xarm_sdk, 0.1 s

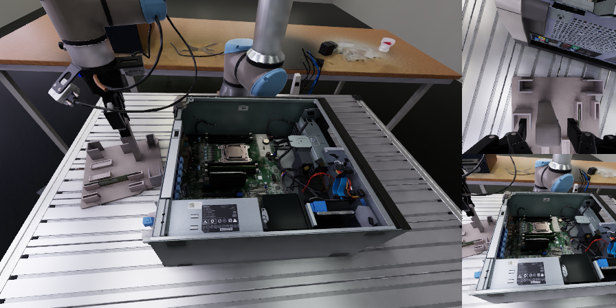R 308 -340 138, 0 0 -100, 96 27 0, 57. Camera 732 -108 506, -65 10 -75, 7 100 7
arm.set_servo_cartesian([307.5, -339.5, 138.5, 179.9, -0.1, 105.6])
arm.set_gripper_position(556)

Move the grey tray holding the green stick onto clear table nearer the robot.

arm.set_servo_cartesian([307.1, -339.5, 138.7, 179.9, -0.2, 105.5])
arm.set_gripper_position(520)
